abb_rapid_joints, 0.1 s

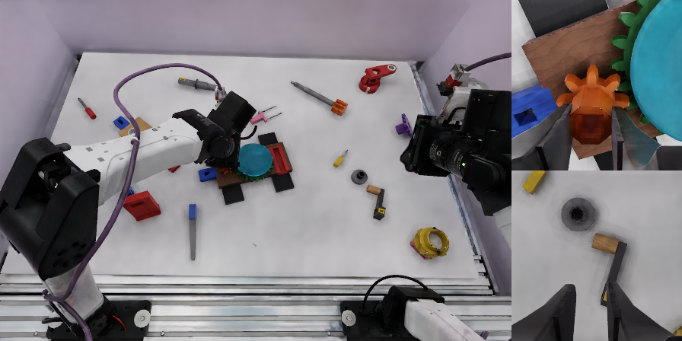R joints -3 61 61 -45 0 1, 286 -321 217, 70 -5 -71, -7 -100 0, 18. L joints -39 111 80 -34 -16 -30, 354 58 60, 48 -5 -87, -9 -100 0, 22. Camera -2 3 704, 46 -3 -89, 0 -100 3
T_ROB_R: MoveAbsJ [-3.4,61.1,61.0,-44.9,0.1,0.7], vmax, fine, tool0;
T_ROB_R: g_MoveTo 18.4;
T_ROB_L: MoveAbsJ [-39.1,111.1,79.5,-33.6,-15.6,-29.8], vmax, fine, tool0;
T_ROB_L: g_MoveTo 21.9;

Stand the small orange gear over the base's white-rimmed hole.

T_ROB_R: g_MoveTo 19.0;
T_ROB_L: MoveAbsJ [-39.4,112.0,79.2,-33.3,-16.2,-30.4], vmax, fine, tool0;
T_ROB_L: g_MoveTo 0.0;
